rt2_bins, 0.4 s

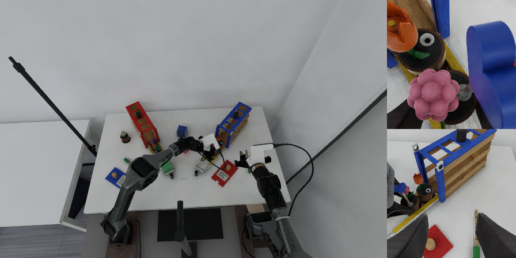R 253 -270 226, 82 7 -56, 9 -100 0, 45. L 372 -143 47, 21 -61 -76, -95 -32 0, 45. Camera -150 -37 1032, 56 -1 -83, -4 -100 -2

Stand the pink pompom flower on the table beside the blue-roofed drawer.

0 128 128 128 128 128 128 127 104 149 126 128 128 128 135
